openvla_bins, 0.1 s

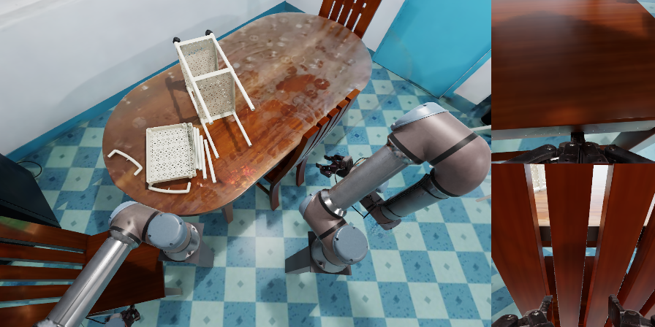R 394 -12 1212, -60 -33 73, 73 -60 33, 64. L -581 739 1199, -8 -15 99, 99 -10 7, 0. Camera 1021, 2 -46 -89

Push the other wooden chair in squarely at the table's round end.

128 128 128 128 128 128 184 130 126 129 129 129 128 1
